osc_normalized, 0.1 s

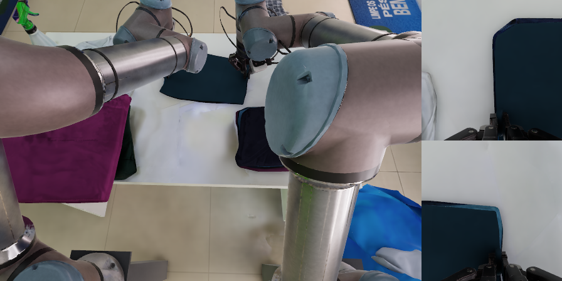R 662 -105 25, -2 -8 -100, -19 -98 9, 9. L 662 184 24, 2 9 -100, -18 -98 -9, 9. Camera 76 -3 749, 41 3 -91, 3 -100 -2

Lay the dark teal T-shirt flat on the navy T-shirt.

[-0.001, 0.001, 0.061, 0.000, 0.000, 0.000, 1.00, 0.002, -0.002, 0.064, 0.000, 0.000, 0.000, 0.99]
